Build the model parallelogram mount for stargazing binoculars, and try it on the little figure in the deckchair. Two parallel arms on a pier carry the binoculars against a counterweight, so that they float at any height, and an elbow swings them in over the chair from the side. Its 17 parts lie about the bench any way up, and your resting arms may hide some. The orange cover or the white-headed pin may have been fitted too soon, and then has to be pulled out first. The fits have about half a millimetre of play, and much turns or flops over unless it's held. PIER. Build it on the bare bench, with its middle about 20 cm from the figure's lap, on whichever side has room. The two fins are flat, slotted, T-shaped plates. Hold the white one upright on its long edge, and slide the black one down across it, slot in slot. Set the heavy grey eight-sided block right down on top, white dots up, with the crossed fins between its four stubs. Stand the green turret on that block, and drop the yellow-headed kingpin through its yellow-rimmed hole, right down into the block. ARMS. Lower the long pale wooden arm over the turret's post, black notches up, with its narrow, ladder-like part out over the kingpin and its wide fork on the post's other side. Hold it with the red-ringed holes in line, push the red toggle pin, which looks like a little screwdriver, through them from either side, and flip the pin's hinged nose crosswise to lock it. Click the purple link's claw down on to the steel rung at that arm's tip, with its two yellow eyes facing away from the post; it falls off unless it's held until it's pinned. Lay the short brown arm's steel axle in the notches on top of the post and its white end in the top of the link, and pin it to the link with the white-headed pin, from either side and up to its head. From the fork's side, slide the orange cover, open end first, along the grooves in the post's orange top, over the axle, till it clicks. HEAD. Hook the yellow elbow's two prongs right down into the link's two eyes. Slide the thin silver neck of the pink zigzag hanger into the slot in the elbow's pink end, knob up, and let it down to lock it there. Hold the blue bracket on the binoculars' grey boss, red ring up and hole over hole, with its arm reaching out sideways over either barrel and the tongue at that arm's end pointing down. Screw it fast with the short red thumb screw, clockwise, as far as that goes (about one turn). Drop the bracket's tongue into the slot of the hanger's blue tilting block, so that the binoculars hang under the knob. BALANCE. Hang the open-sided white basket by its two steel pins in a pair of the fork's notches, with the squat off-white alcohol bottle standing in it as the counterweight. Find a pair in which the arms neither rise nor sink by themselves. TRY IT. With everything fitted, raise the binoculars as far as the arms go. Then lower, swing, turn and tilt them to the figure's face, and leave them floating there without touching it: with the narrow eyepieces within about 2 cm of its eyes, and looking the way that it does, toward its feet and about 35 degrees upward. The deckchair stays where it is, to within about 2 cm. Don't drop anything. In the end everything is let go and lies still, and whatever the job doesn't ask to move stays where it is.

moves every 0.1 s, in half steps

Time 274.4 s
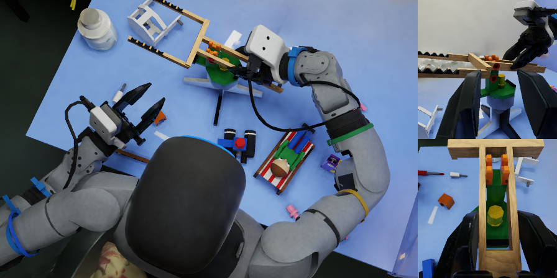C577 R511709336421552532538500593032e560685278 L477696317572484567568499427032e418689255

R498508501
R498508501
R496508501
R498506501
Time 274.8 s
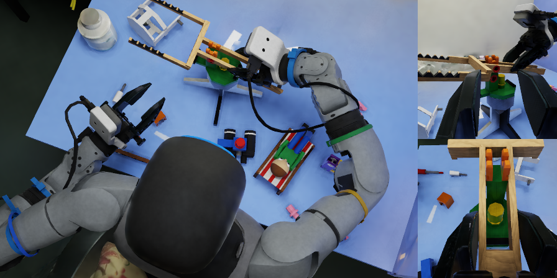C577 R511710336421552532538500593032e560685278 L477696317572484567568499427032e418689255

R498506501
R498508501
R499510503
R496508501
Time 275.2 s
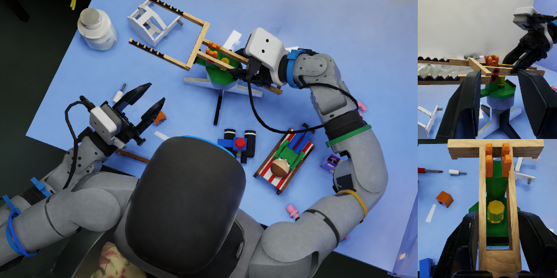C577 R511712336421552532538500593032e560686278 L477696317572484567568499427032e418689255

R498508501
R498506501
R498506501
R496508501
